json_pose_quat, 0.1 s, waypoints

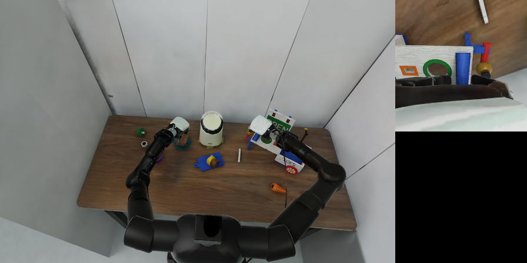R 573 -252 148, 24 -15 -96, 48 88 -2, 31, tips -42 129 170, -41 185 164, -32 123 100, -54 126 97, -74 129 93. L 576 160 58, -2 0 -100, 86 -51 -1, 56, tips 13 114 182, 14 193 175, 16 127 110, 35 129 106, 53 131 102. Camera -137 25 1165, 57 4 -82, 6 -100 0
{"right": {"position": [0.573, -0.252, 0.148], "rotation": [0.137, 0.245, 0.959, -0.044], "gripper": 0.031, "thumb": [-0.042, 0.129, 0.170], "index": [-0.041, 0.185, 0.164], "middle": [-0.032, 0.123, 0.100], "ring": [-0.054, 0.126, 0.097], "little": [-0.074, 0.129, 0.093]}, "left": {"position": [0.576, 0.160, 0.058], "rotation": [0.003, -0.869, -0.495, 0.008], "gripper": 0.056, "thumb": [0.013, 0.114, 0.182], "index": [0.014, 0.193, 0.175], "middle": [0.016, 0.127, 0.110], "ring": [0.035, 0.129, 0.106], "little": [0.053, 0.131, 0.102]}}

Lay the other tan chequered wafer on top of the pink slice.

{"right": {"position": [0.574, -0.253, 0.149], "rotation": [0.140, 0.248, 0.958, -0.044], "gripper": 0.036, "thumb": [-0.042, 0.131, 0.170], "index": [-0.041, 0.183, 0.164], "middle": [-0.032, 0.123, 0.099]}, "left": {"position": [0.576, 0.160, 0.057], "rotation": [0.003, -0.869, -0.495, 0.005], "gripper": 0.073, "thumb": [0.013, 0.112, 0.183], "index": [0.014, 0.196, 0.175]}}
